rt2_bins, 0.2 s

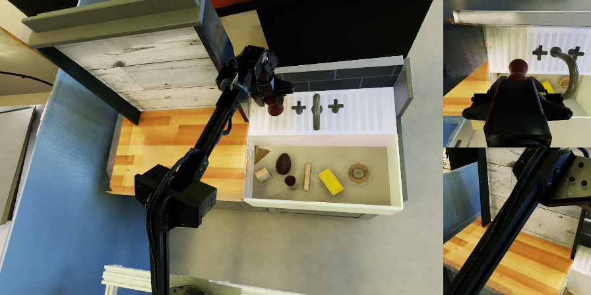R 445 -130 217, 1 0 -100, 7 -100 0, 30. Camera 161 -243 792, 27 33 -91, 14 -94 -30

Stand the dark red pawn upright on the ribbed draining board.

0 137 131 112 128 128 128 255
